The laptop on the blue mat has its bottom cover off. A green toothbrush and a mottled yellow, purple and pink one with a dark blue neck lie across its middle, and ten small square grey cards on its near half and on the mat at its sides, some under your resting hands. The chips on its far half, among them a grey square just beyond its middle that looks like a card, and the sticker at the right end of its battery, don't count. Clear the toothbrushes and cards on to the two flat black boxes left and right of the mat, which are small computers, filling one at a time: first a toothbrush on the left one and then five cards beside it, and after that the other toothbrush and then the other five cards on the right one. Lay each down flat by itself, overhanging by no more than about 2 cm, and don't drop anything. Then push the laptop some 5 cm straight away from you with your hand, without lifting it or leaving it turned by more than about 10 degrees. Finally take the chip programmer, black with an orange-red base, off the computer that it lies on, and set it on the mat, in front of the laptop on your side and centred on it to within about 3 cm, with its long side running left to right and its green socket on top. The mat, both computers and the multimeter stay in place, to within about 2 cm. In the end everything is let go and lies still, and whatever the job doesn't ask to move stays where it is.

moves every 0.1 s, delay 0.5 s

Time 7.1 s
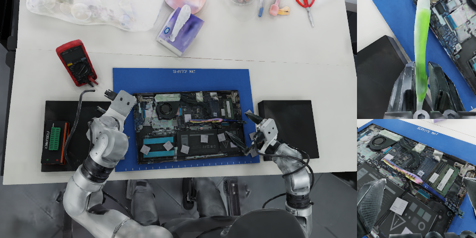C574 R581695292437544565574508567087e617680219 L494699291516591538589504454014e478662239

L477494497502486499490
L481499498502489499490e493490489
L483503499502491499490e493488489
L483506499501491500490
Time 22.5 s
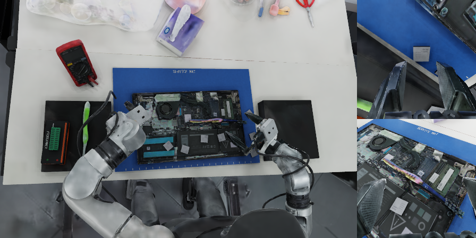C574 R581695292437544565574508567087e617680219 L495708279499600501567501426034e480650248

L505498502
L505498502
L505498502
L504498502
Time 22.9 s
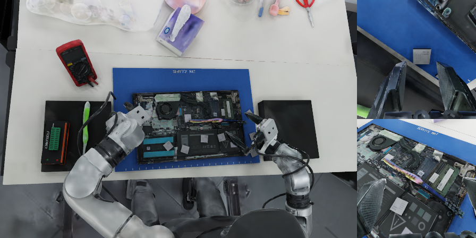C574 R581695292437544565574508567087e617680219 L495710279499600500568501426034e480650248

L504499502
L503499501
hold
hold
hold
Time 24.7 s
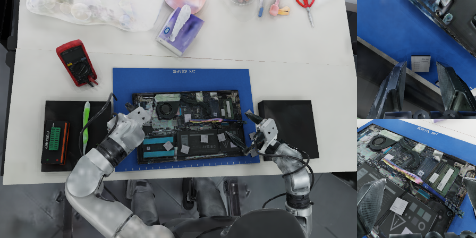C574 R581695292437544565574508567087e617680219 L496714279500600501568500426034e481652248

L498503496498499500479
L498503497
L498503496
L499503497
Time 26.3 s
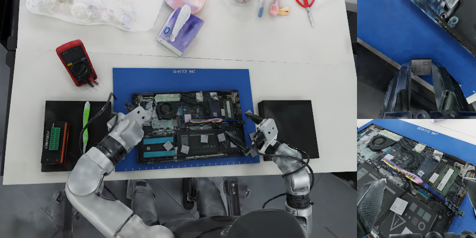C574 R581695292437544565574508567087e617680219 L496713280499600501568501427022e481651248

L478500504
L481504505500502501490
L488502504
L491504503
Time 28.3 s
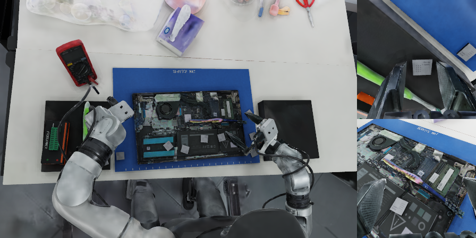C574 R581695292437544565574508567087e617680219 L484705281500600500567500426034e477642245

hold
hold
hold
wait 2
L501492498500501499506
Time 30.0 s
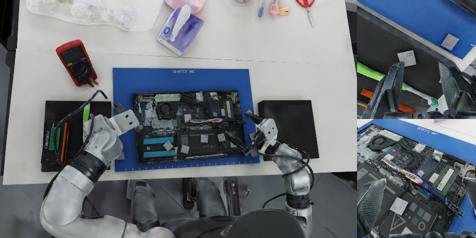C574 R581695292437544565574508567087e617680219 L488699276508600504550500413039e473637238

L508513488501512495500
L504512490500508496500
L503511493500505498500
L501511493499503499500
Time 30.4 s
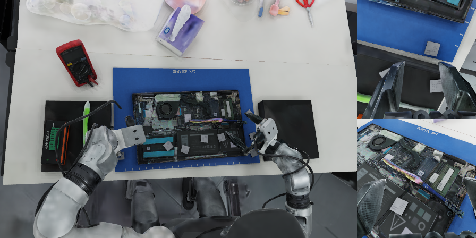C574 R581695292437544565574508567087e617680219 L494701271519598505528499404039e471637233

L501511494499502499500
L500510494
L500510495
L500510495
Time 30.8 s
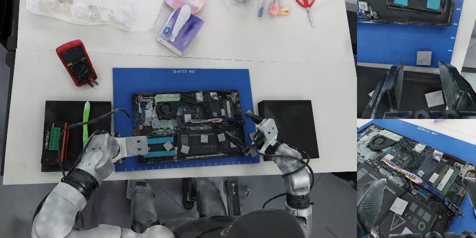C574 R581695292437544565574508567087e617680219 L497705269526597504513501401039e471637231

L499509495
L499506495
L499504495
L499504494
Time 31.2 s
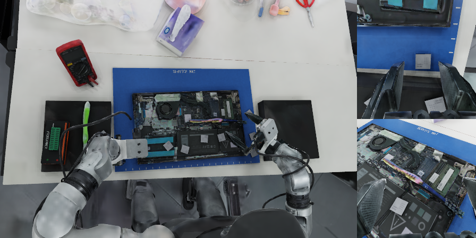C574 R581695292437544565574508567087e617680219 L498708268527596504510501401039e471638231

L499504494
L499503494
L499502496
L499501497
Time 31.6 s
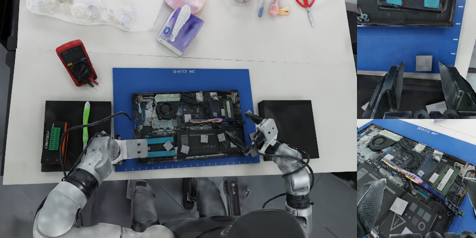C574 R581695292437544565574508567087e617680219 L498709268527596504510502401039e471639232

L499501498
hold
hold
hold
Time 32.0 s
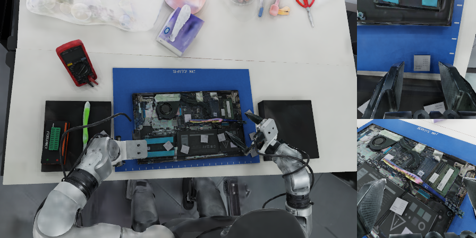C574 R581695292437544565574508567087e617680219 L497710268527596503510501401039e471639231

L500504500
L499508500
L500510500
L500509501
L501506501
L500506501
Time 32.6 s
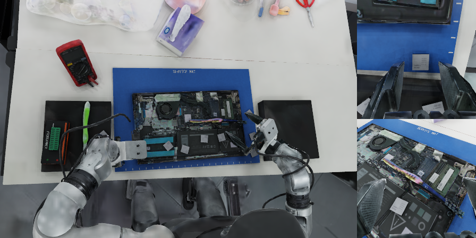C574 R581695292437544565574508567087e617680219 L497710267526596503511500401039e471639231

L501507501
L501507501
L501504501500500500460
L500503500500500500460
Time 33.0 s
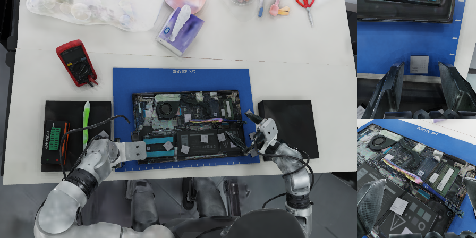C574 R581695292437544565574508567087e617680219 L497713267527596503511500401039e471641232

L501503496498500500474
L501503496498500500479
L501503496498500500479
L500503496498500500479
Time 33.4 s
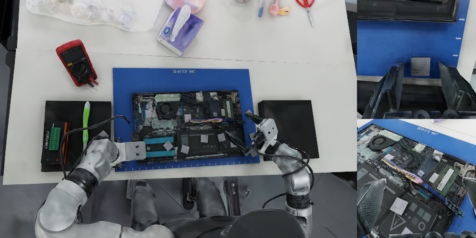C574 R581695292437544565574508567087e617680219 L497715268527596504511501401033e471641233

L500503496
L500503496
L501503496
L501503496
L501503496
L501503496
L501503496
L501503496
L500494496
L500485496
L500470498499499500490
L501460503501497499490
L494463505501496499490
L487470506500496499490
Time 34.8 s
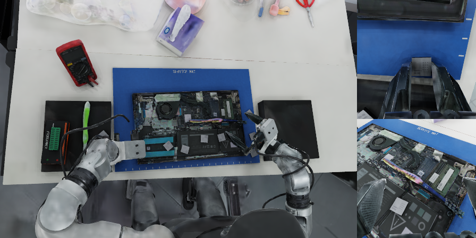C574 R581695292437544565574508567087e617680219 L497715268527596505512502401021e471641232

L479482509501496499490
L476490512502497499490
L481495511
L483499509501498500490
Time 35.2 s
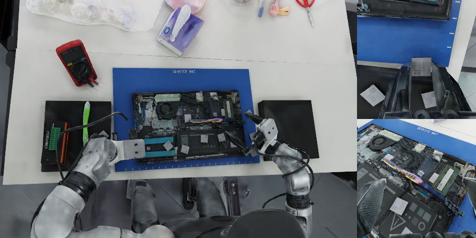C574 R581695292437544565574508567087e617680219 L495705267526597504514501401021e470637229

L485503508
L486505507
L490502505
L494503504501499500490
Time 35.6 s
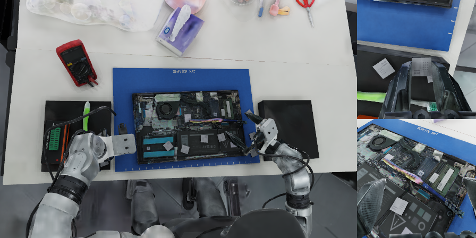C574 R581695292437544565574508567087e617680219 L489700269527596505519500402021e470634227

L496505503
L496506504
L496506504
L497506504
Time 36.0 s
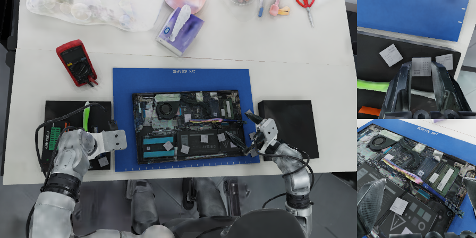C574 R581695292437544565574508567087e617680219 L484701271527596505520499402021e470635227

L498506503
L499504503502500500514
L499501503502500500514
L500499503501500500512
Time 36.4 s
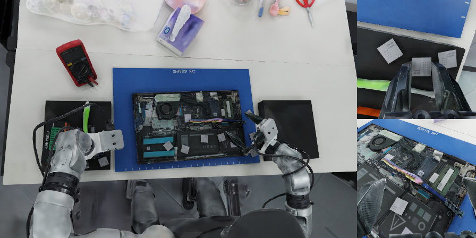C574 R581695292437544565574508567087e617680219 L482703271527596504521498402021e470636228

L499499503
L499499503
L499499503
L500499502
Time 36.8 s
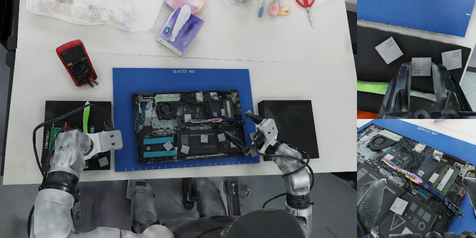C574 R581695292437544565574508567087e617680219 L482705271527596504521499402027e470637229

hold
hold
hold
hold
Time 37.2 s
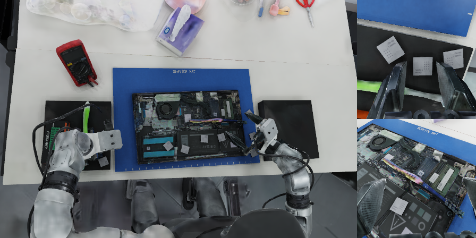C574 R581695292437544565574508567087e617680219 L482705271527596505521499402034e470637229

L502490501501501500506
L505482501501502500506
L515481500500508500500
L523485499499513500500
L529493499500517501500
L533500499500520500500
L534504499500521500500
L532504500500522500500
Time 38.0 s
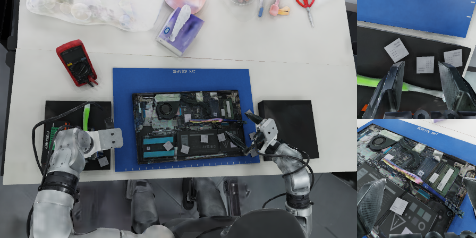C574 R581695292437544565574508567087e617680219 L483701272527596506519501402039e470636229

L530503500500522501500
L530503500500522500500
L528503500500522500500
L529503500500522500500
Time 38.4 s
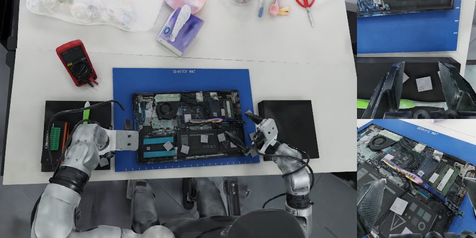C574 R581695292437544565574508567087e617680219 L493699273527596500499501400039e471637231

L529503500500522501500
L527504500500522501500
L529504499500522500500
L529504500500521500500
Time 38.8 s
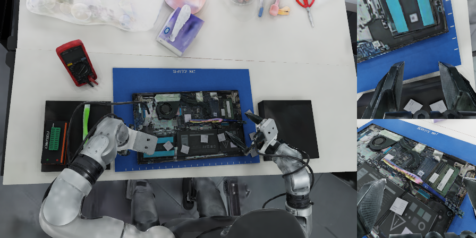C574 R581695292437544565574508567087e617680219 L504701274527596493473500404039e473640238

L518502500500514501500
L515502500501511501500
L515502500500511501500
L518502500500511500500
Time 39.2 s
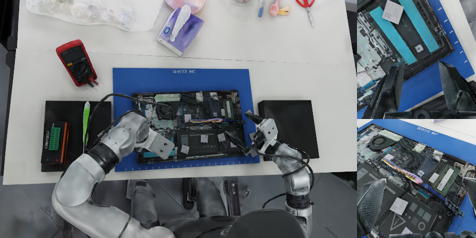C574 R581695292437544565574508567087e617680219 L515702274524596486449500414039e477643245

L513501500500508500500
L510501500500506500500
L510500499500506500500
L509500500501506500500
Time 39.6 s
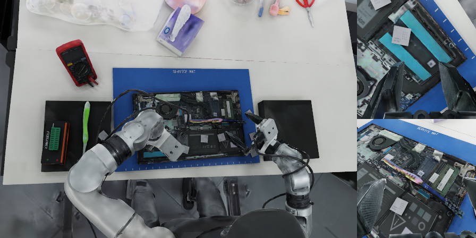C574 R581695292437544565574508567087e617680219 L523703275521596482434500424039e482646251

L509500500501505500500
L507500500500504500500
L507500500500504500500e507494505
L508499499500504500500e507493506
